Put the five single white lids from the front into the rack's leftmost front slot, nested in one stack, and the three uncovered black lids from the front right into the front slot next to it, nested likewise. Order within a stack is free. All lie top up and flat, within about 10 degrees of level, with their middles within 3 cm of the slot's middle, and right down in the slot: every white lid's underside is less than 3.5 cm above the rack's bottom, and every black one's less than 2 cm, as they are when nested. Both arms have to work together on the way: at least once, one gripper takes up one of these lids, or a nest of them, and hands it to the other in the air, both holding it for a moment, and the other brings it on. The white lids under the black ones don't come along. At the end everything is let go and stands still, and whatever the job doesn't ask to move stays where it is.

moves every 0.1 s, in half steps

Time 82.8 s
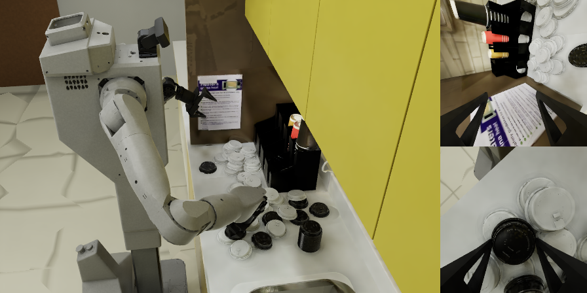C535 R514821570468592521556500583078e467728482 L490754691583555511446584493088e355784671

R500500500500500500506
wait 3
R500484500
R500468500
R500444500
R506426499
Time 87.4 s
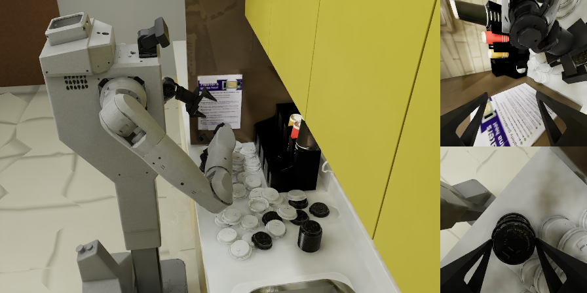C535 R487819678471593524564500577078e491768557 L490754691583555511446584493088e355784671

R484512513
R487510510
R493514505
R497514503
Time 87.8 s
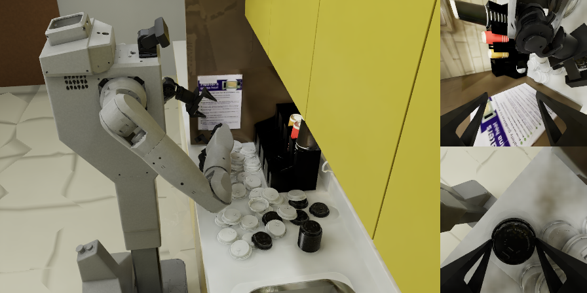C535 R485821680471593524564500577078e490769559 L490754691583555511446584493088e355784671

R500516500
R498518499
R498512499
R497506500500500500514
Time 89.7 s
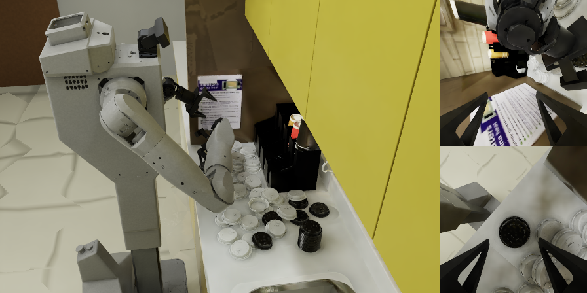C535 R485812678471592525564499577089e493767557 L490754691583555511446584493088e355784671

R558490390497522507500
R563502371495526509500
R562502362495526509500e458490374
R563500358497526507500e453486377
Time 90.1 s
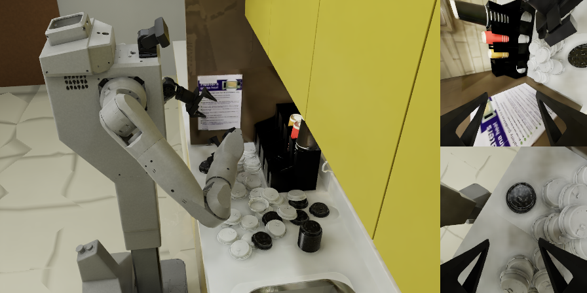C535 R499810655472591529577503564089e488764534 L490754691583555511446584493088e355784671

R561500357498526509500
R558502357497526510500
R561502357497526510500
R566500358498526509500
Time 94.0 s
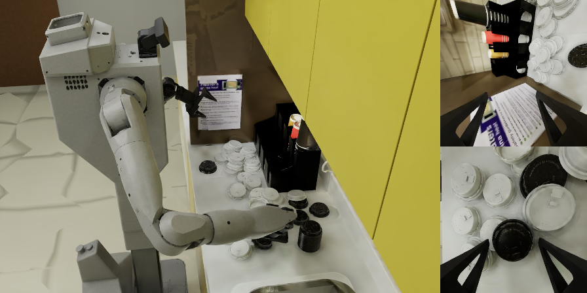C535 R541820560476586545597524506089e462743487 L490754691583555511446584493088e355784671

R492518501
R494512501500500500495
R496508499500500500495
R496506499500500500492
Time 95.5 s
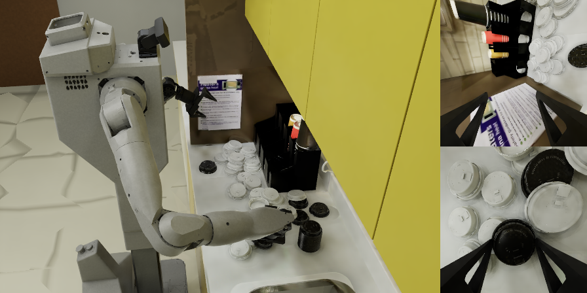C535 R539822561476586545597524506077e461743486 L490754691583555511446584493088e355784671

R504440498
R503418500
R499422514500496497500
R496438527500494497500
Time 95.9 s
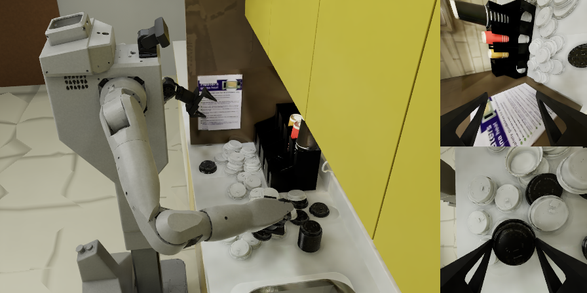C535 R538810562476586544597523507077e461739484 L490754691583555511446584493088e355784671

R475468570501484496500
R459488608502476491500
R447498637503472493500
R446498644503470493500
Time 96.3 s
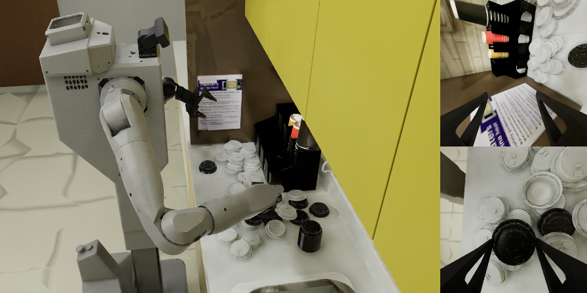C535 R529810581473588540596520522077e464744489 L490754691583555511446584493088e355784671

R450496642503470490500
R457486640504472488500e535560569
R455486639503472490500e537560576
R450494642503472493500
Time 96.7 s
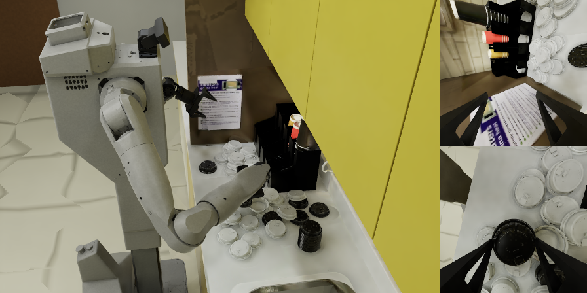C535 R519810607472589535591513540077e470754501 L490754691583555511446584493088e355784671

R444498643503470493500
R453492642503470490500
R458484641504472488500
R458484641504472488500
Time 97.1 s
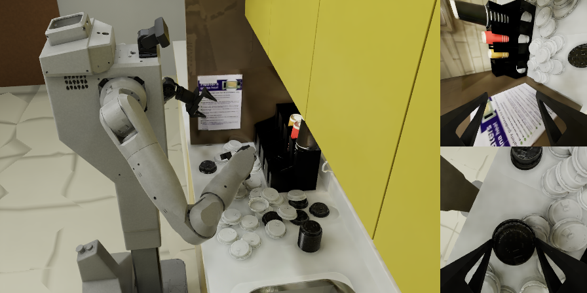C535 R508812633471591530581507558077e478763519 L490754691583555511446584493088e355784671

R453488639503470490500
R451492640502470491500
R459492634502474491500
R463492626503474490500
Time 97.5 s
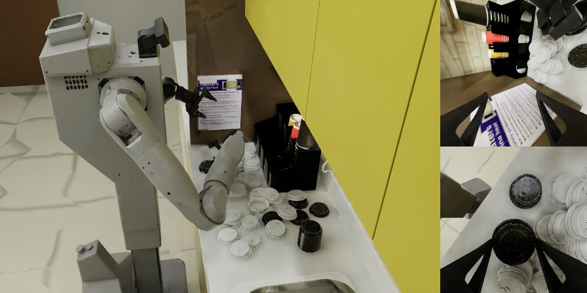C535 R499813655470592526571503571077e485768537 L490754691583555511446584493088e355784671

R467504605502482494500
R475518582503490497500
R487522551e508504547
R495522529e507500529
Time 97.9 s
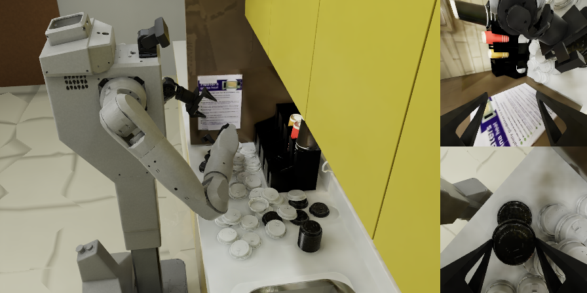C535 R492817672471592525564499577077e487771552 L490754691583555511446584493088e355784671

R501510511
R512496507
R510492503
R509492502
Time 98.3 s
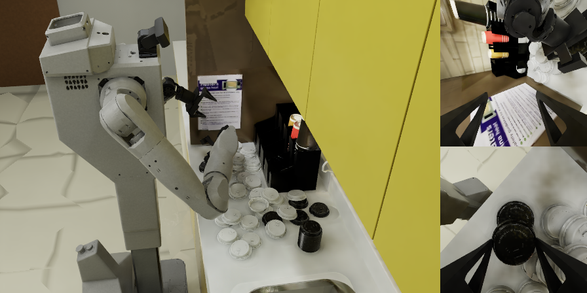C535 R492819673471592524564500577077e487771553 L490754691583555511446584493088e355784671

R509492502
R506492502
R502496501
hold
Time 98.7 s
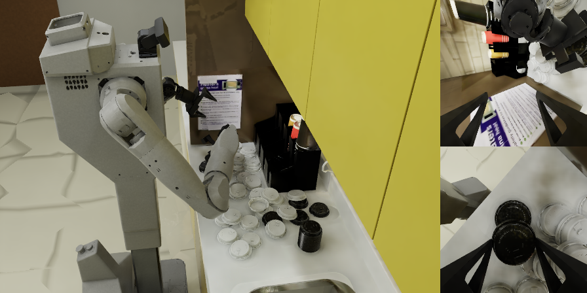C535 R493818673471593525564499577077e488770554 L490754691583555511446584493088e355784671

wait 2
R479502517
R460504534
R453510539
R458516536
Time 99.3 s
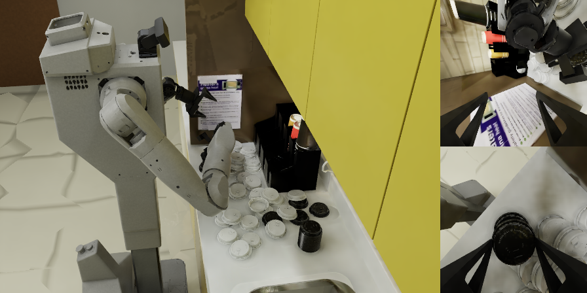C535 R487818679471592525564499577077e487772558 L490754691583555511446584493088e355784671

R479526517
R495534503
R503524497
R500510497
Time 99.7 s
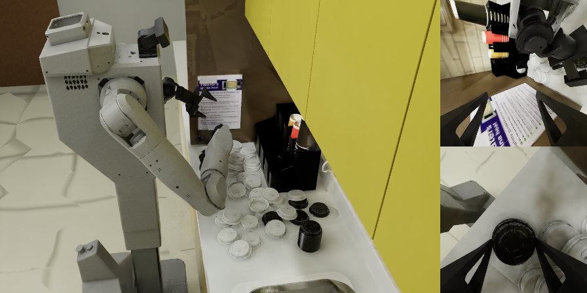C535 R486822680471593525565500576077e485773560 L490754691583555511446584493088e355784671

R481504495
R464504494
R451506491
R452508490
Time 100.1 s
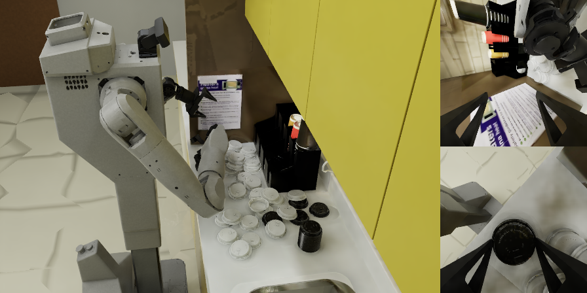C535 R479822680471592525564499577077e484775559 L490754691583555511446584493088e355784671

R459504490
R468502492
R472504493
R484506495
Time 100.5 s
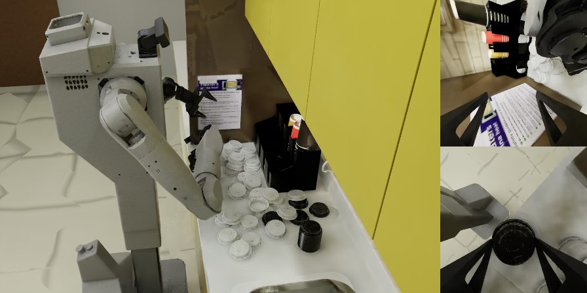C535 R473822679471592525564499577077e482776557 L490754691583555511446584493088e355784671

R487506494
R487504494e481512498
R484502495e480514497
R477504494
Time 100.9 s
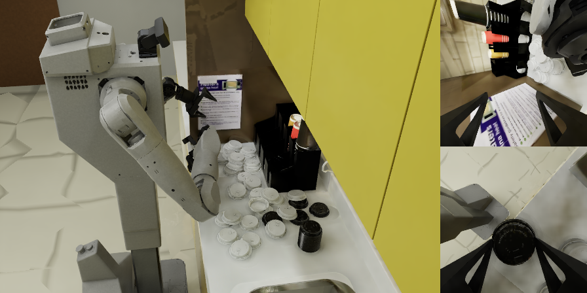C535 R471822679472592525564499577077e479778557 L490754691583555511446584493088e355784671

R479504494
R485504496
R493504497497502500514
R497504495497502500514
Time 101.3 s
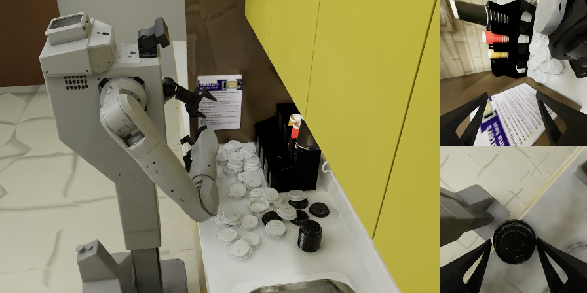C535 R468822678471593525565499576084e478778557 L490754691583555511446584493088e355784671

R498502496500500500509
R498504496
R497502497
R498504496
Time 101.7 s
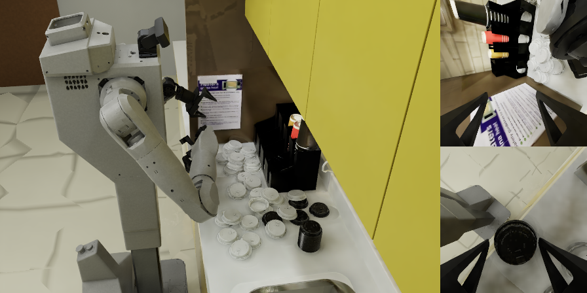C535 R468822678471592525565500576089e478778557 L490754691583555511446584493088e355784671

hold
hold
hold
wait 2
R502476501
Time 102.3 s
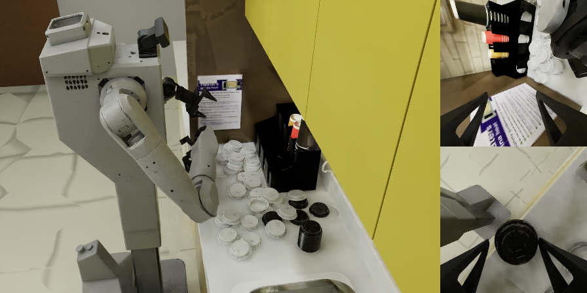C535 R468822678471592525564500576089e478778556 L490754691583555511446584493088e355784671

R502450501
R505432494
R518426491
R539444452 Le495498519
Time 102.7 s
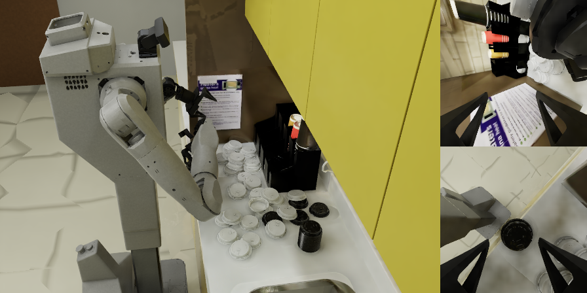C535 R468810676471592525564499577089e482775554 L490754692583555511446584492088e355784671

R554464417498498499500 Le495498519
R570482381
R580488369
R582484363497498500500 L488522493499498504500
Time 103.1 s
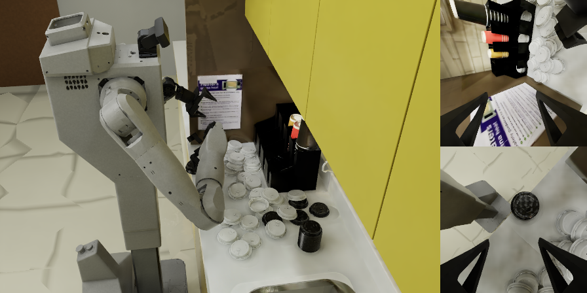C535 R480806657471592524563499578089e484769537 L490754691583555511446584493088e353783673

R578482358e500436369 L474546487500498510500
R581480357e497428372 L452582480498500519500
R584478354498498499500e491424374 L442604476496500525500
R581478367e487428389 L433620472495500529500
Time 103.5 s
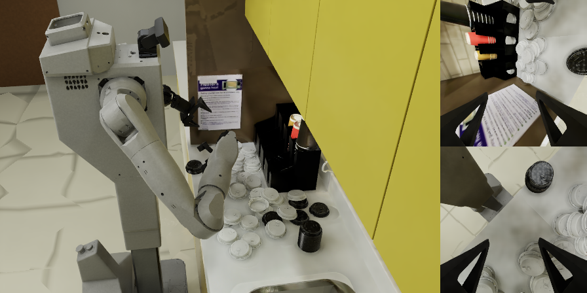C535 R492803634469592523561501579089e483759517 L482768687577564510437577492088e340774670

R572482378e485432403 L429624471495500529500e411424495
R554486407e488446429 L429622471497500529500e423430503
R539490436498500499500 L430618472497500529500
R517494475 L434614473497500526500
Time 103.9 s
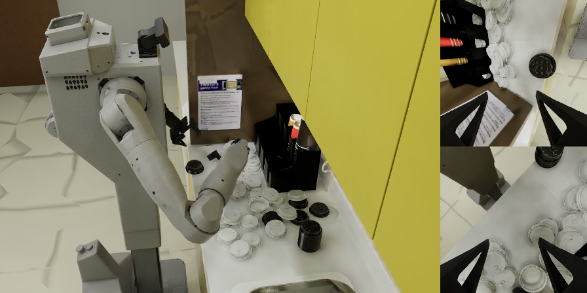C535 R501801618470593522561501579089e480749504 L468792682563577508424564490088e326761668

R505496497 L438608475496500525500
R500496503 L446598477497500523500e477476512
R500496503 L458584482498498522500e489490520
Re511486499 L485570490500500510500
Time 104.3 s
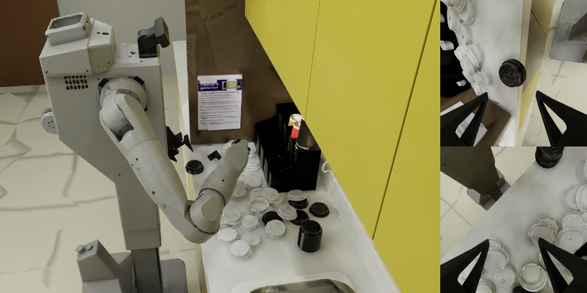C535 R501800618469592523561501580089e480749504 L459810677551586507415552488088e323757668

Re513484497 L507560501
R506496499 L516546503
R506498499 L519532502e520524523
R498504499 L513514503e512516523
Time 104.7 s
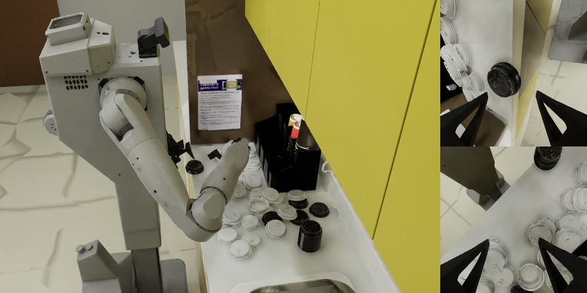C535 R502800618470592523560500580089e482747504 L460819677550586507415551487088e325759669

R496504499 L509502502
hold
hold
hold
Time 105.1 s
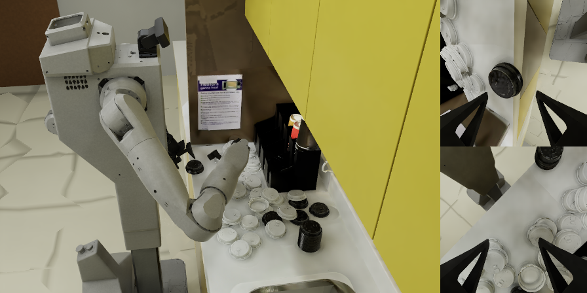C535 R501800618469592523560500580089e482747504 L461819678551586507415551488088e326761671

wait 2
L520510498
L537516496
L539514496
L530514501e530530517
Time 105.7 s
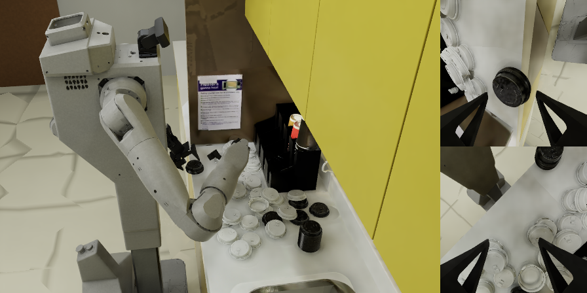C535 R501800618469592523560500580089e482747504 L467821677552585507416552488088e330766672

L519520502e521522522
L512520502
L515512504
L516506503
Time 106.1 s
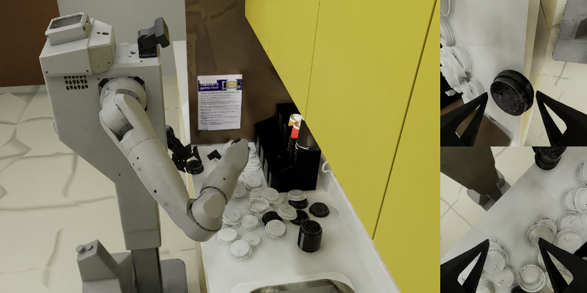C535 R501800618469592523560500580089e482747504 L469824677551586508415552489088e333768674

L514504501
L507508501e511510519
L506514499e510508523
L507516501
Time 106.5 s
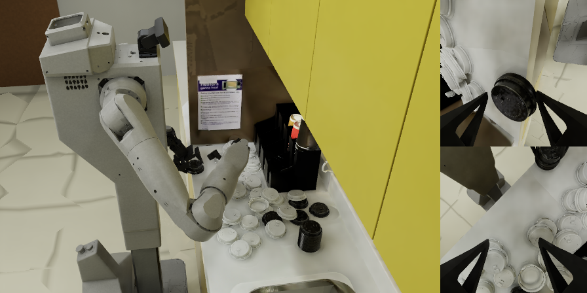C535 R501800618469592523560500580089e482747504 L470825677551586507415552488088e334770676

L509512505
L506506502502500501495
L502502501500500500495
L502500501500500500492
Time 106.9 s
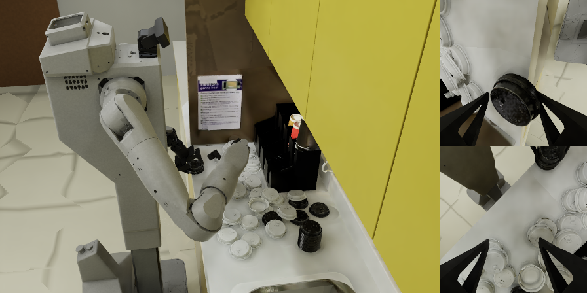C535 R501800618469592523560500580089e482747504 L472827678551586508415552488083e336771677

L500502500499500502492
L500500500500500500492
L500500500500500500492
L499502502500500500492
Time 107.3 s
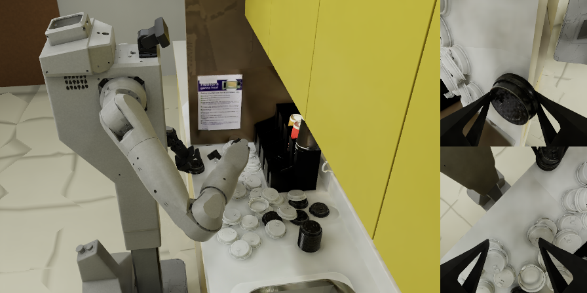C535 R501800618469592523560500580089e482747504 L472827678551586507415551488077e336771677

L499500502500500500495
L500502500500500500506
hold
hold
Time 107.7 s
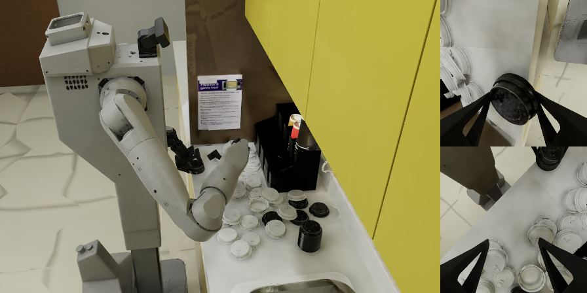C535 R501800618469592523560500580089e482747504 L472827678551586507415552488077e336771677

hold
hold
L500480500
L500458500
L512430502
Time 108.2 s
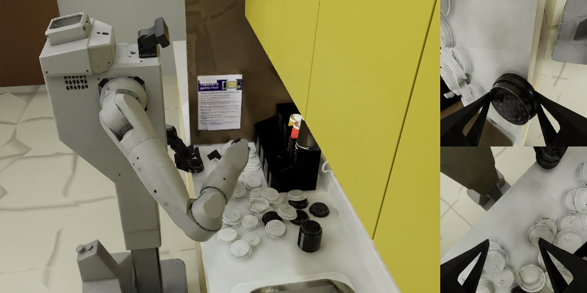C535 R501800618469592523560500580089e482747504 L471823677549587507414550488077e337772677

L530410504
L555390508e563548520
L577376513e598568522
L603392521502502491500
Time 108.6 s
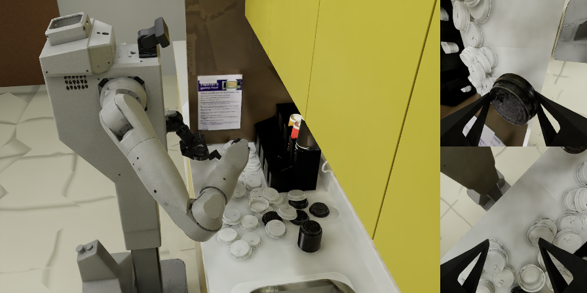C535 R501800618469592523560500580089e482747504 L478807678548587507413549488077e344777680

L620414527502502491500e651582516
L636444532502502494500e666578518
L651458539502504494500e680572519
L667466542501504493500e690562522
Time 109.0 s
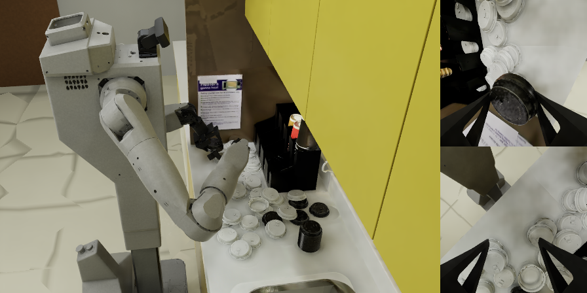C535 R501800618469592523560500580089e482747504 L496798682551586507415551490077e367789683

L680468547501504493500e700554525
L689470549501504493500e704542528
L698470551501504493500e708532529
L690470550501504493500e698520528
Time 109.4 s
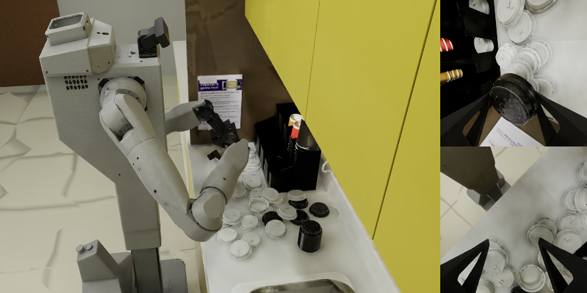C535 R501800618469592523560500580089e482747504 L516797687552585506415553491077e388794685

L682470549501504493500e686510527
L658472543501502493500e659504525
L630474536499502494500e632498521
L588478525e587496516
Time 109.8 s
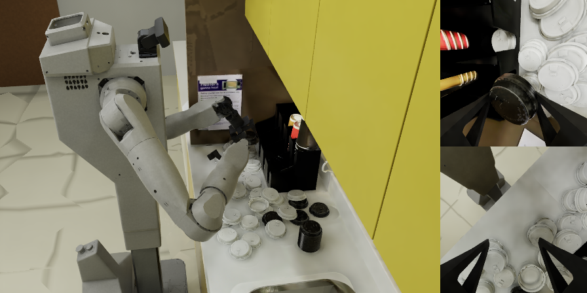C535 R501800618469592523560500580089e482747504 L537795693554584505416554492077e408796688

L543482514e542496508
L509490502
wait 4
L516504503
L533508504
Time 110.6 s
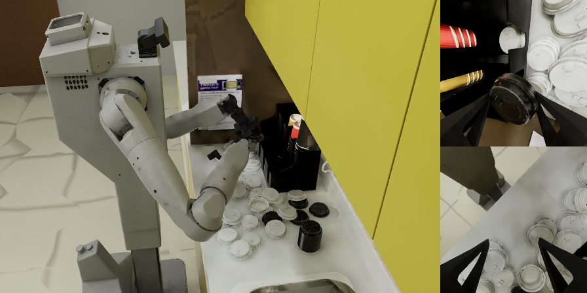C535 R501800618469592523560500580089e482747504 L540794694555583505417555492077e413795689

L558512508
L575510509
L572510506501502498500
L562508503
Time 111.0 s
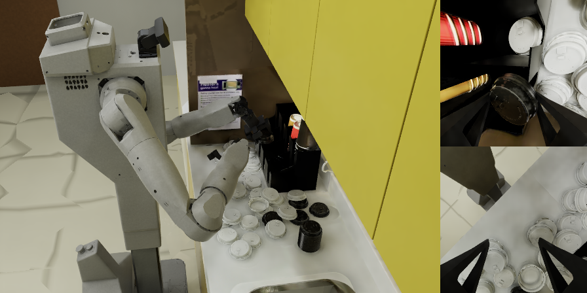C535 R501800618469592523560500580089e482747504 L554797696555584505417555493077e423794690

L543508504
L529510503
L514506498
L507502498
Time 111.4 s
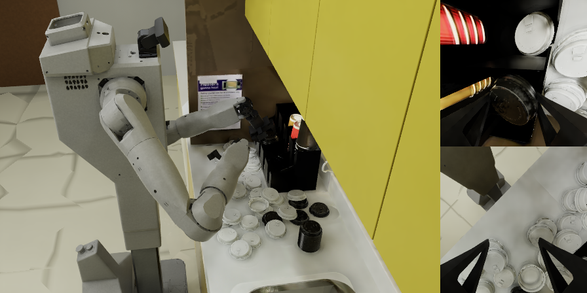C535 R501800618469592523560500580089e482747504 L558799697555584505417555493077e427793690

L504500498
L503498497
L503498497
L503498497
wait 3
L500506500
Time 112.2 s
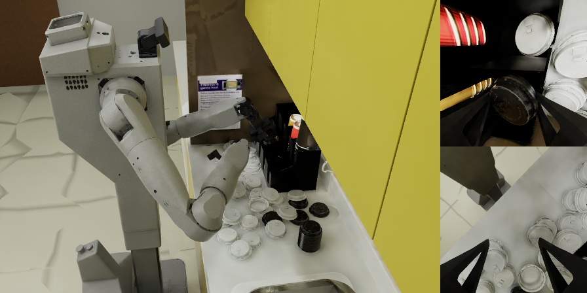C535 R501800618469592523560500580089e482747504 L558799697555583505417555493077e428793690

L500512500
L500516500
L497516500
L496520499
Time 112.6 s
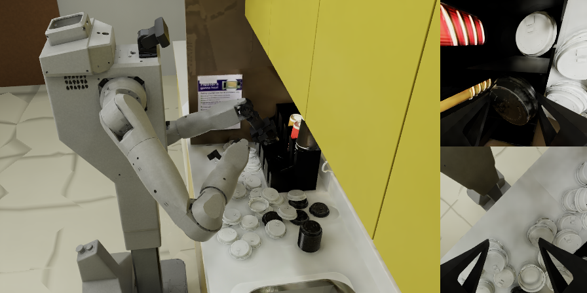C535 R501800618469592523560500580089e482747504 L559800697556583505417556493077e427793690

L496518499
L496520499
L497518500
L497518500
